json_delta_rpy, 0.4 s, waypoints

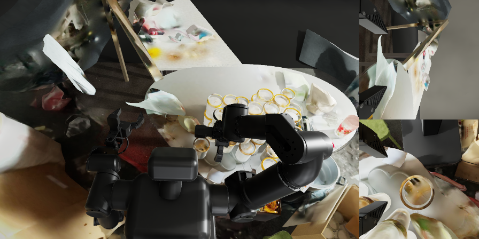R 276 -206 126, 1 0 -100, 100 -9 1, 95. L 479 235 159, 96 -14 -26, -14 -99 1, 108. Camera -168 -27 1103, 53 1 -85, 3 -100 1

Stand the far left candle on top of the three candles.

{"right": {"position": {"x": 39.8, "y": 72.8, "z": -4.9}, "rotation": {"roll": -0.2, "pitch": 0.5, "yaw": 5.0}, "grip": 0.88}}
